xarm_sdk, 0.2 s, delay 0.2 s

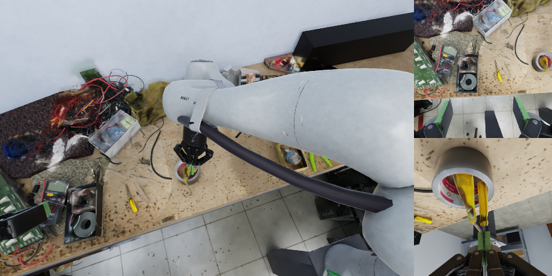R 431 63 124, -52 28 -81, -50 -87 2, 3. L 353 388 389, 47 -1 -88, 0 -100 1, 88. Camera 214 77 775, 43 -13 -89, -30 -96 0
right.set_servo_cartesian([431.0, 63.5, 123.7, 178.5, 35.8, -30.8])
right.set_gripper_position(25)
left.set_servo_cartesian([352.6, 388.3, 388.8, 179.6, -28.1, 0.0])
left.set_gripper_position(850)

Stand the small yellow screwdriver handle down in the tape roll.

right.set_servo_cartesian([436.6, 66.3, 90.7, 179.9, 36.9, -30.0])
right.set_gripper_position(0)
